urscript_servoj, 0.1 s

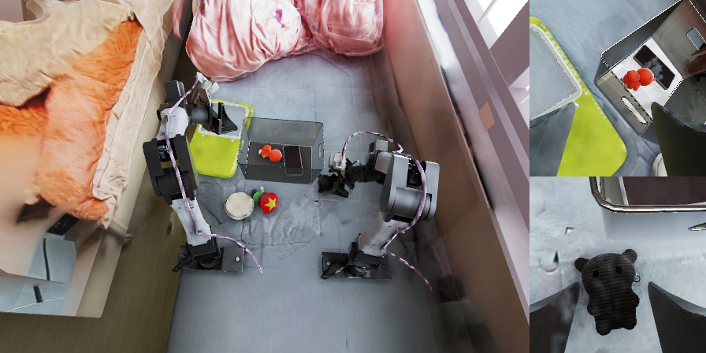R joints -11 98 48 -37 -55 -96, 291 -166 40, 18 80 -57, 98 -12 14, 79. L joints 15 107 82 -33 60 28, 433 207 172, 49 -76 -42, -65 -64 40, 86. Camera -195 39 940, 48 3 -88, 5 -100 -1
servoj([-0.1858, 1.7123, 0.8333, -0.6416, -0.9599, -1.6806]) # right
rq_move(24) # right
servoj([0.2692, 1.8677, 1.4336, -0.5696, 1.0445, 0.4802]) # left
rq_move(2) # left

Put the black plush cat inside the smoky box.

servoj([-0.1867, 1.7505, 0.8362, -0.6421, -0.9504, -1.6823]) # right
rq_move(26) # right
servoj([0.3498, 1.9602, 1.4357, -0.5221, 1.1492, 0.3874]) # left
rq_move(0) # left
